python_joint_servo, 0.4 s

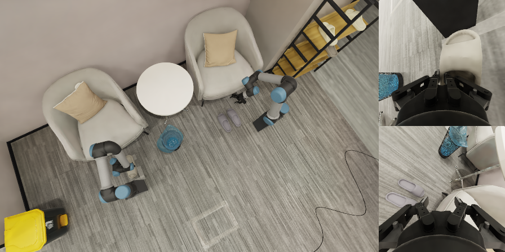R joints -167 -74 118 21 -299 75, 333 -513 -77, 24 55 -80, 75 41 52, 72. L joints -194 -12 130 -189 -120 -176, 252 801 -468, -39 -42 -82, 12 86 -49, 10. Camera -149 265 1869, 22 -11 -97, -46 -89 0
right.servo_j([-2.914, -1.286, 2.053, 0.374, -5.217, 1.306])
right.gripper.move(0.072)
left.servo_j([-3.379, -0.206, 2.268, -3.303, -2.091, -3.067])
left.gripper.move(0.010)

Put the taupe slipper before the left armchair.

left.servo_j([-3.226, -0.127, 2.230, -3.367, -2.000, -3.132])
left.gripper.move(0.000)
